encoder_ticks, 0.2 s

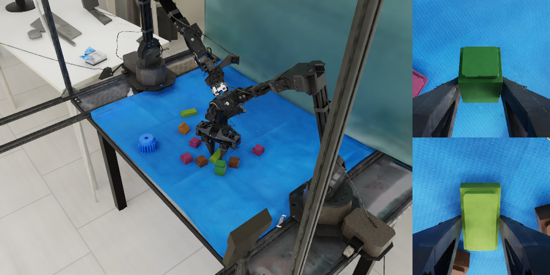R joints 12 20 18 0 52 82, -83 -80 16, 1 0 -100, 34 -94 0, 31. L joints 9 2 39 23 18 -71, 88 74 80, 21 -50 -84, -53 -78 33, 31. Camera -711 -804 891, 48 60 -64, 78 -63 0
2180,2280,2250,2050,2635,2983,31,2150,2066,2497,2308,2257,1242,31

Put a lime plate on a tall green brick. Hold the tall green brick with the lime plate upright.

2180,2280,2250,2050,2635,2983,16,2186,2095,2491,2310,2167,1321,16
